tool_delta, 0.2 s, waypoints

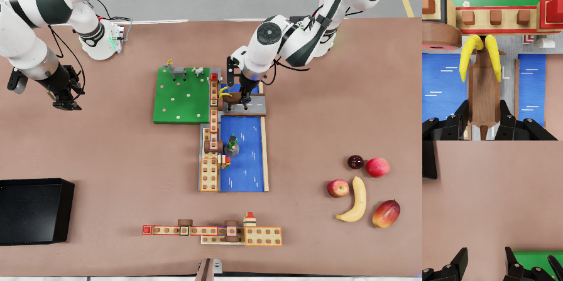R -439 715 392, 0 100 0, 1 0 100, 53. L 112 916 514, -11 99 0, 2 0 100, 43. Camera 1047, -2 94 33, 100 2 0

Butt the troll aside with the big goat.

R500500500500500501499 L501500476500499501459
